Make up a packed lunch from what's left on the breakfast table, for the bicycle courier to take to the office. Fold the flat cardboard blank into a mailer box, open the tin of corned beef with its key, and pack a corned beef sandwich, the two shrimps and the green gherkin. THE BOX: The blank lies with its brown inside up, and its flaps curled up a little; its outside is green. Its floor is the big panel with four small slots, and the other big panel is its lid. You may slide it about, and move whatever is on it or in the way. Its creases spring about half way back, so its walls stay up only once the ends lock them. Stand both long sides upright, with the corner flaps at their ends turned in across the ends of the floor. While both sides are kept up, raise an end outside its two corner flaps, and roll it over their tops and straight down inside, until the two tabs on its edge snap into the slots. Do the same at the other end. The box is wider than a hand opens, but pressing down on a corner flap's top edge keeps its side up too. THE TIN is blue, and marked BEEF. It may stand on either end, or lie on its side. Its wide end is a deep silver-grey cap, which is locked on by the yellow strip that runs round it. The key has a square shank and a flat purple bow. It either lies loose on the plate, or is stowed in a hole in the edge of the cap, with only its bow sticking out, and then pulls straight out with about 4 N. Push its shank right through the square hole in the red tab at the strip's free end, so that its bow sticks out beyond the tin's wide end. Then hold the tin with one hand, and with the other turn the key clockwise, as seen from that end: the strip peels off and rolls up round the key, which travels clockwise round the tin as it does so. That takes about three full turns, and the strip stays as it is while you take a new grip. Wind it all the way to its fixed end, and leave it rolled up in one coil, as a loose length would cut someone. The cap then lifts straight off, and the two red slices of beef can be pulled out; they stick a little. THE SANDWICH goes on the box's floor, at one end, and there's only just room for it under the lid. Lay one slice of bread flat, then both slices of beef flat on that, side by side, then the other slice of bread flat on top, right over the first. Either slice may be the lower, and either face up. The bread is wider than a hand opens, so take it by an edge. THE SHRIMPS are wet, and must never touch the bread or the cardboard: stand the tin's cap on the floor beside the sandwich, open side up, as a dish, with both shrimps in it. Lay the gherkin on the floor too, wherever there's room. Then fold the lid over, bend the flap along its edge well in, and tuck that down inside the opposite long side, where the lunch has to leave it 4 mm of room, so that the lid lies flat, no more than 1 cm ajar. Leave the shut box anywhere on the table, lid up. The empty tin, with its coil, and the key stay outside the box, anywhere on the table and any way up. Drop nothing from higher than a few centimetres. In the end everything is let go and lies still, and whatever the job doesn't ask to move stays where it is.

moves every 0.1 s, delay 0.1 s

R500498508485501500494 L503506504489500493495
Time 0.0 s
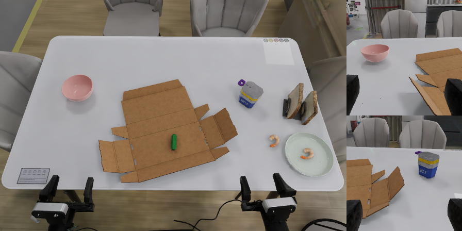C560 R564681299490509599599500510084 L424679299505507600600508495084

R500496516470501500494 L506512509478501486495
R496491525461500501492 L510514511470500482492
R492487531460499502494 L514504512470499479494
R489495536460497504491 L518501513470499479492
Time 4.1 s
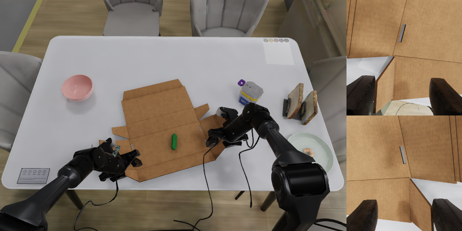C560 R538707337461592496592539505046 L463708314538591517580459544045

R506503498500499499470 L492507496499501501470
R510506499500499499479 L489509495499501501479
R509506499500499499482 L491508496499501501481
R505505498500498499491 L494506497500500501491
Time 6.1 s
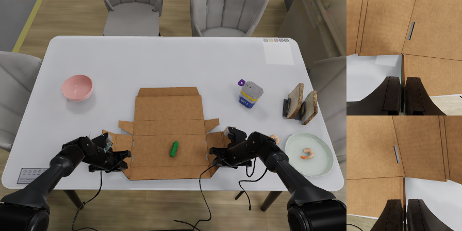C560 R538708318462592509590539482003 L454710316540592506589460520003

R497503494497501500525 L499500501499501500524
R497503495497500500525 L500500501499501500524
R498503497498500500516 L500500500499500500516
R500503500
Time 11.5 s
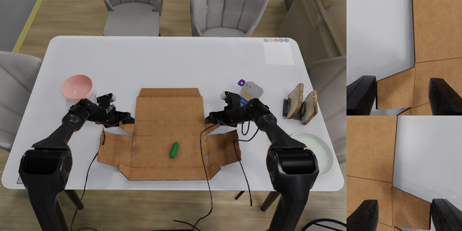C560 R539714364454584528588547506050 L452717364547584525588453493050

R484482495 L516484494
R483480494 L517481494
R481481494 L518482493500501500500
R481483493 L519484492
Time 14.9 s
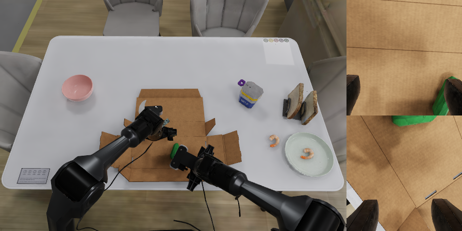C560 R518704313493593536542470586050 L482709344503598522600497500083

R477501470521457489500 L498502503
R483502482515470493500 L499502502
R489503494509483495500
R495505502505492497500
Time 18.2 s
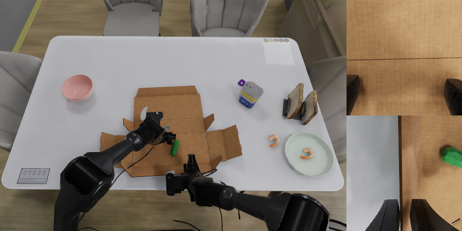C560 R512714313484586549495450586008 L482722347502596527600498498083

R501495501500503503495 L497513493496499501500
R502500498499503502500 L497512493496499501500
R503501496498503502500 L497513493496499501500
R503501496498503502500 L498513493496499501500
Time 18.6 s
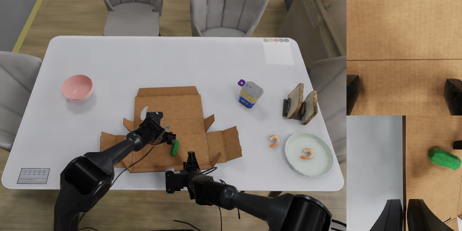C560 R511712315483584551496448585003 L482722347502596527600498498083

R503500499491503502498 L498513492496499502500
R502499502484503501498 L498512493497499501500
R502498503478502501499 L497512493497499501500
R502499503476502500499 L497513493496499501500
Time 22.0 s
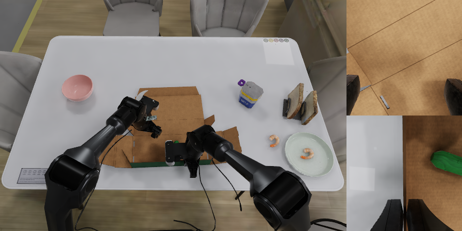C560 R511710321483598502496497600003 L471709354509598517584502446083

R503510494494502499499 L479474510505542498500
R503510494494503499499 L479475509505542497500
R503510494495503499499 L480478506506542496500
R503510494495503499499 L480480505506542495500
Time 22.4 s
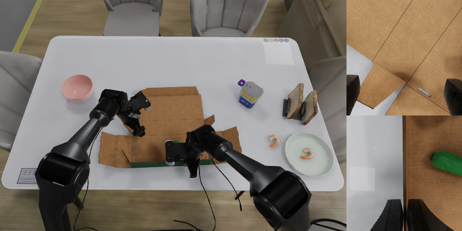C560 R511710321483598502496497600003 L461706358516598513550503414083

R504510493494503499499 L481485503507542494500
R504510493494502499499 L482487501507542493500
R504510493494502499499 L492488499505529494500
R504510493494503499499 L502488497502516495500
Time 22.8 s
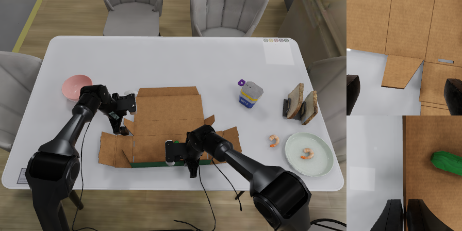C560 R511710321483598502496497600003 L452705360525596510507508401083

R504510493494503499499 L508487497500505495500
R504510493494503499499 L511487497500502495500
R504510493494503499499 L511487497500501495500
R504510493494502499499 L511487497500501495500
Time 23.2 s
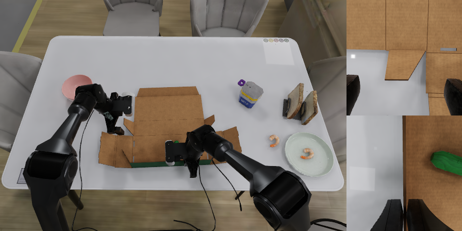C560 R511710321483598502496497600003 L451705360526596510500510401083

R504510493494502499499 L509488497500501496500
R504510493494503499499 L506490498500501497500
R503510494494503499499 L504492499
R504510494494503499499 L502494500
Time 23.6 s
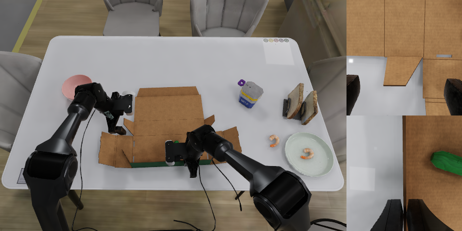C560 R511710321483598502496497600003 L453703360529595508500509400083

R504510494494503499499 L501497500
R503510494495503499499
R503510494495503499499
R504510493494503499499
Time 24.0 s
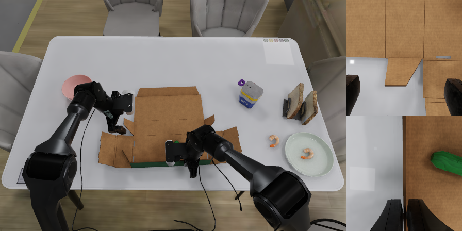C560 R511710321483598502496497600003 L453702360530595509500509400083

R504510493494503499499 L500514499
R504510493494503499499 L500528499
R504510493494503499499 L500540498
R504510493494502499499 L500545500
R504510493494502499499 L500540499
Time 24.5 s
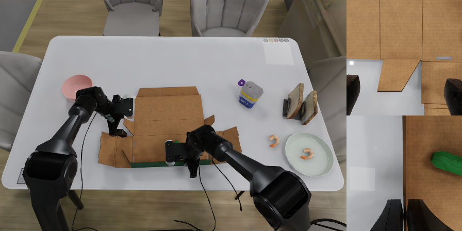C560 R511710321483598502496497600003 L453708359530595509499510400083

R504510493494502499499 L499531498
R504510493494503499499 L499519499
R504510493494503499499 L499513499
R503510493494502499499 L499510495499497501500
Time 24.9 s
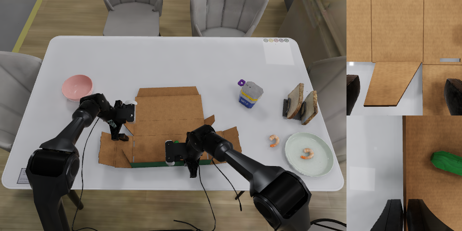C560 R511710321483598502496497600003 L453715358531595509498510401083

R504510493494503499499 L499510490498496501500
R504510493494503499499 L499505487498496500500
R503510494495502499499 L498497488499497500500
R503510494494503499499 L498493487499497500496
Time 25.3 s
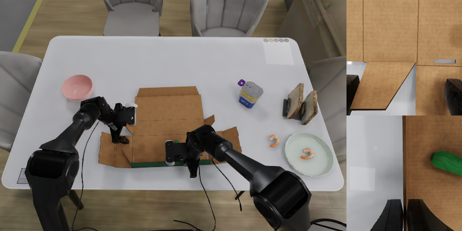C560 R511710321483598502496497600003 L453716356530595510500510400083

R504510493494503499499 L498492486
R504510493494503499499 L498493485497498501494
R504510494494503499499 L497494483497499501500
R504510493494503499499 L497495481496499501493
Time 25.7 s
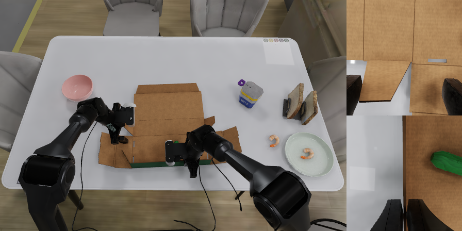C560 R511710321483598502496497600003 L453712354531594512502512401078

R504510493494503499499 L496496480495500502494
R504510494494503499499 L496497479494500502490
R504510493494503499499 L496499478493500503492
R504510493494503499499 L496502476492500503489
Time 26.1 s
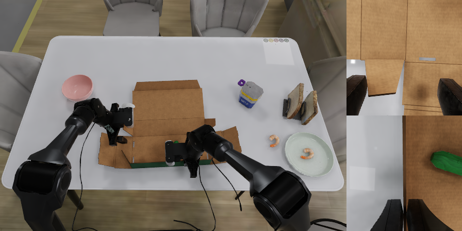C560 R511710321483598502495497600003 L453707350531594512502512401067

R504510494494503499499 L497504475492499503492
R504510494494503499499 L496506474491499503489
R504510494494504499499 L496509475491500504492
R504510494495504499499 L496510479491500503500
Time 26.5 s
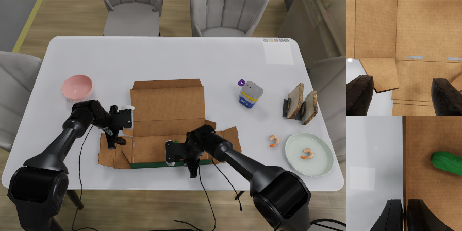C560 R511710321483598502495497600003 L453704346529595510503510401054

R504510494495504499499 L496512480491500503494
R504510494494504499499 L496514480491500503494
R504510494494504499499 L496514479491500504500
R504510494494504499499 L496516479491500504495
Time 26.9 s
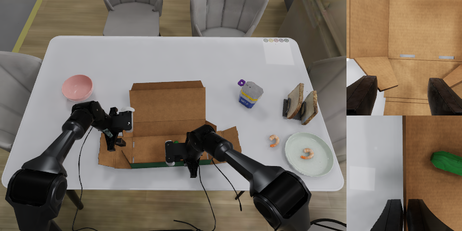C560 R511710321483598502495497600003 L453704343529595508503508400047

R504510494494504499499 L496517479490500504495
R504510494494504499499 L496517481491500503500
R504510494494504499499 L496516483491500503500
R504510494494504499499 L496516484492500503500
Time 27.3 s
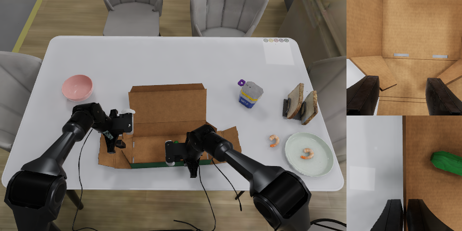C560 R511710321483598502495497600003 L453704341528596507503506400043

R504510494494504499499 L496516486492500503500
R504510494494504499499 L496516486492500503500
R504510494494504499499 L496515487492500503500
R504510494494504499499 L496515488493500502500
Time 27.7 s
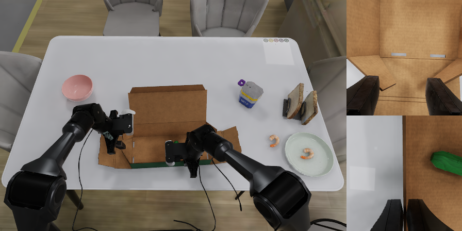C560 R511710321483598502495497600003 L453704340527596506503505400043

R504510494494504499499 L498513491495500501500
R504510494494504499499 L499511495496500501500
R504510494494504499499 L499510498
R504510494494503499499 L499508499
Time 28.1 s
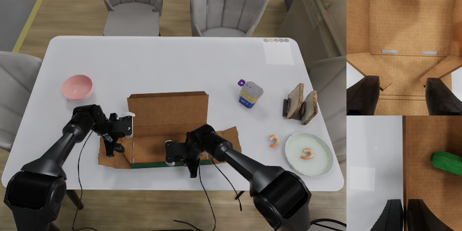C560 R511710321483598502495497600003 L452705338526597502502501400043

R504510494494503499499 L500508500
R504510494494504499499 L500507501
R504510494495504499499 L500505501
R504510494495503499499 L500502502
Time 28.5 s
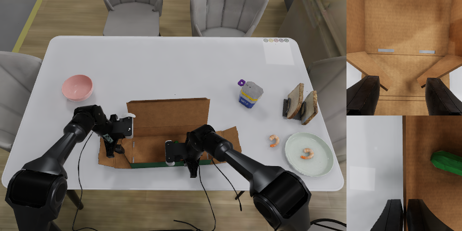C560 R511710321483598502495497600003 L452707337525597499502499400043

R504510493494503499499 L500500503
R504510493494503499499 L500499503
R504510493494503499499 L500498503
R504510493494503499499 L500498502
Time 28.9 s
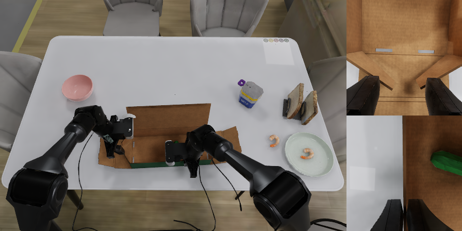C560 R511710321483598502495497600003 L452708337525597499502498400043

R504510493494503499499 L500498502
R504510493494503499499 L500498502
R504510493494503499499 L500498501
R504510494494503499499 L500499501
R504510494494503499499
R504510493494503499499
R504510494495503499499
R504510494495503499499
R504510493494503499499 L500503497503500500500
R504510493494503499499 L500508494505499500500
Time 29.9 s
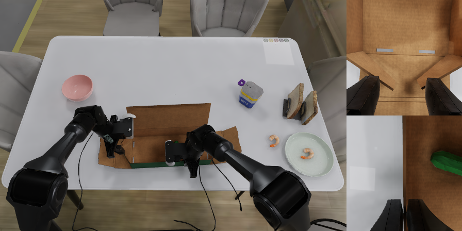C560 R511710321483598502495497600003 L452708337525597499503499400043

R504510494494503499499 L500508494505499500500
R504510494494503499499 L500508494
R504510493494503499499 L505509494499501500492
R504510493495503499499 L509509494498501501492
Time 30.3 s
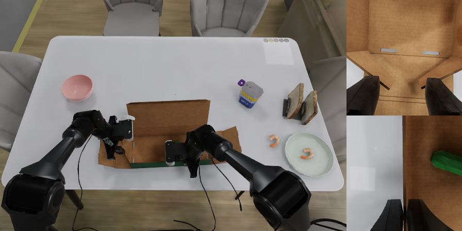C560 R511710321483598502495497600003 L452708337526596506505505400041

R504510493495503499499 L507509494497501501495
R504510493494503499499 L507509495497501501500
R504510493494503499499 L508509495497501501500
R504510493495503499499 L509509495497500501500
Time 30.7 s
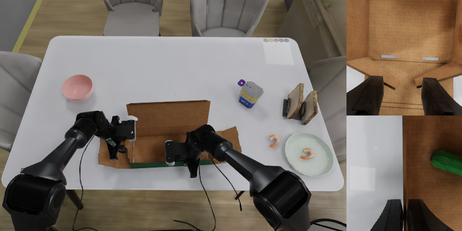C560 R511710321482598502495497600003 L455708337526596507504507400035

R504510493495503499499 L509509495497500501500
R504510493494503499499 L509509496496500501500
R504510493494503499499 L509509496496501501500
R504510493495503499499 L506509496496500501500
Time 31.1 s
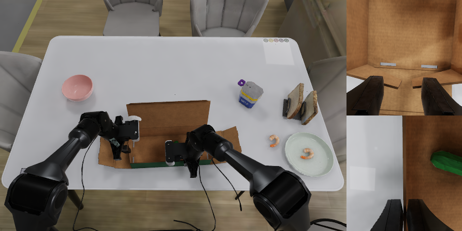C560 R511710321482598502495497600003 L458707337526596507504507400035

R504510493495503499499 L502509496497500501500
R504510493494503499499 L500509496497500501500
R504510493494503499499 L500510496497500501500
R504510493495503499499 L500509495497500501500
R504510493495503499499 L500509495496500502500
R504510493494503499499 L500510494496501501500
R504510493494503499499 L500510495496501501500
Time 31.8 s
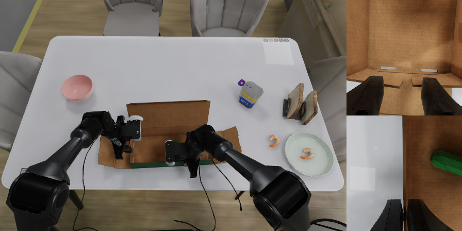C560 R511710321482598502495497600003 L459707337526596507504507400035

R504510493495503499499 L500509496497501501500
R504510493495503499499 L500509496497500501500
R504510493494503499499 L500509496497501501500
R504510493494503499499 L500509495497501501500
R504510493495503499499 L500510495497501501500
R504510493495503499499 L500510495497501501500
R504510493494503499529 L500509495497501501500
R504510493494503499529 L500509495496501501500
R503507495496503500518 L500510495496501501500
R499497499 L500510495497501501500
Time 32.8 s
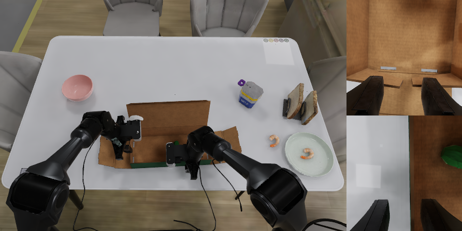C560 R512714319485599497498502600029 L459707337526596507504507400035

R498494502 L500509496497500501500
R498494501 L500509495497501501500
R498494502 L500510494496501501500
R500476504503498501500 L500510495496501501500
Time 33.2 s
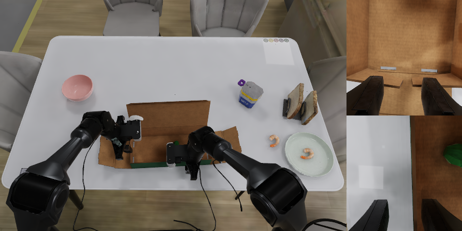C560 R512714319484599497499503600030 L459707337526596507504507400035

R502459505504497501500 L500509495497501501500
R515452508503505503500 L500509495496501501500
R529455509501512503500 L500508495495501501500
R548471511497527506493 L500508495494501501500
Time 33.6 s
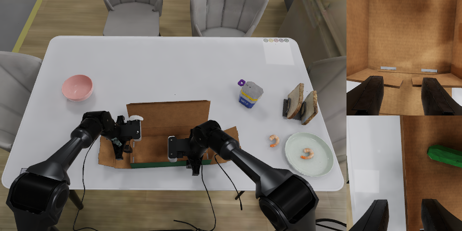C560 R514702321481598501502499600030 L459707337526596507504506400035

R559483512494539509493 L500507496494500501500
R562494511492546512491 L499507496494500501500
R561500510491548513494 L499506496494500501500
R557503511491548515491 L499506496495500501500
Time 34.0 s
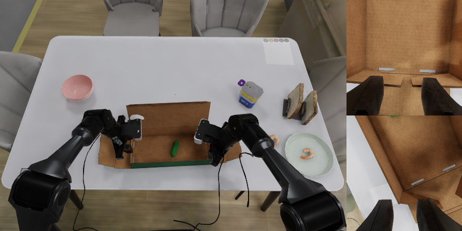C560 R534696326473596506544506590020 L459708337526596504503503400035

R555504514492548515493 L498506496496500501500
R554506517492548516493 L498506496497499501500
R555508519493549517500 L498506496497499501500
R557512520493549517492 L498506496497500501500
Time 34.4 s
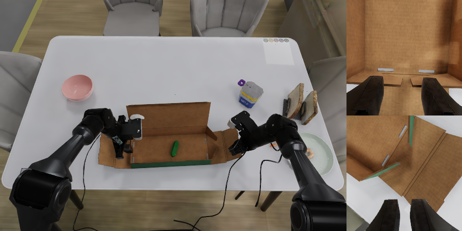C560 R554696330464592516582523552008 L460708337526596503503502400035

R560516521492548518495 L498506496497500501500
R539514514494532514500 L498506497497500501500
R517510508496516509500 L498506497497500501500
R501505504498505505500 L498506497
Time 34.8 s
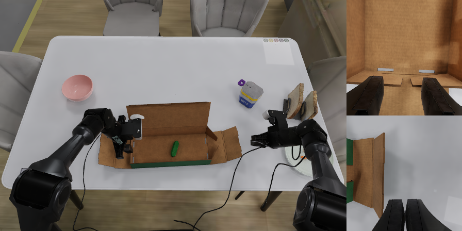C560 R572699335462588529593537508000 L460708337526596503503502400035

R495504502498502504500 L498506497
R496504502498501503500 L498506497
R496504502498501503500 L498506497
R496503501 L498506497
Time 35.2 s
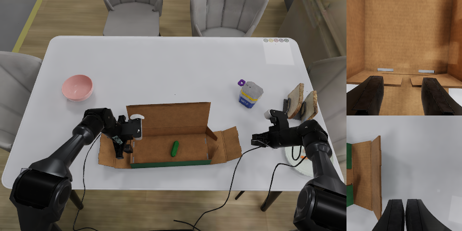C560 R573700336461588529592539505000 L460708337526596503503502400035

R497500501 L498506497
R498499501 L498506497
L498506497
R498500499 L498506497
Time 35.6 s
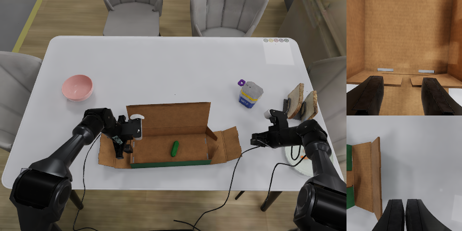C560 R572700336461587529592540504000 L460708337526596503503502400035

R498500499 L498506497
L498506497
R492512503 L498506497
R486524507 L498506497
R483534510 L498506497
R483538511 L498506497
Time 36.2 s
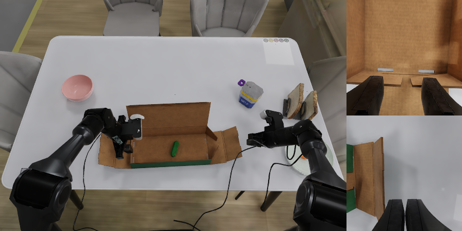C560 R569704338459587528591541504000 L460708337526596503503502400035

R486526507 L498506497
R489513504 L498506497
R483492501502499500500 L498506497
R476477499501499503500 L498506497
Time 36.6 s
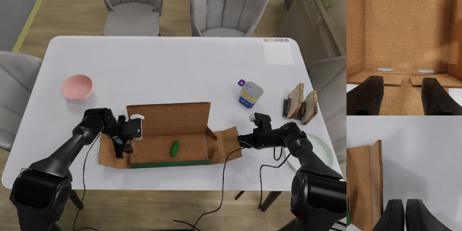C560 R563712340459587527591542504000 L460708337526596503503502400035

R467470497500500505500 L498506497
R462468497500499506500 L498506497
R471478497501500507514 L498506497
R481488498503501508513 L498506497
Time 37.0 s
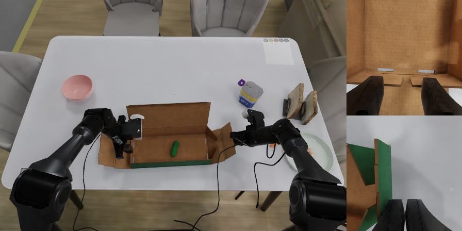C560 R553705339454585527588546504002 L460708337526596503503502400035

R487494499504502510522 L498506497
R489497498504501510514 L498506497
R491497499505502510520 L498506497
R492498499505502510515 L498506497
